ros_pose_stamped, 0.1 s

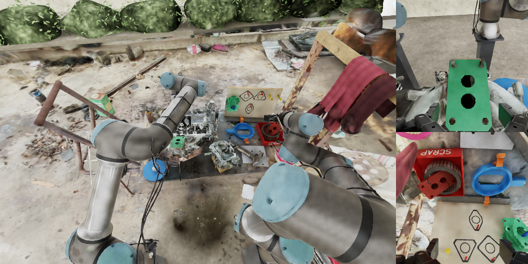R 558 -420 270, 76 -6 -64, 8 100 0, 84. L 562 100 177, -75 7 -66, 11 99 -2, 82. Camera -43 26 924, 63 -4 -77, -8 -100 -2
right_pose: {position: {x: 0.5577, y: -0.4199, z: 0.2700}, orientation: {x: 0.038, y: 0.906, z: -0.018, w: 0.422}}
right_gripper: {position: 0.0843}
left_pose: {position: {x: 0.5619, y: 0.0997, z: 0.1774}, orientation: {x: -0.052, y: -0.910, z: -0.015, w: 0.412}}
left_gripper: {position: 0.0824}

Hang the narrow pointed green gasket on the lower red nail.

right_pose: {position: {x: 0.5577, y: -0.4199, z: 0.2700}, orientation: {x: 0.038, y: 0.905, z: -0.018, w: 0.422}}
right_gripper: {position: 0.0838}
left_pose: {position: {x: 0.5579, y: 0.0997, z: 0.1773}, orientation: {x: -0.052, y: -0.910, z: -0.014, w: 0.412}}
left_gripper: {position: 0.0818}
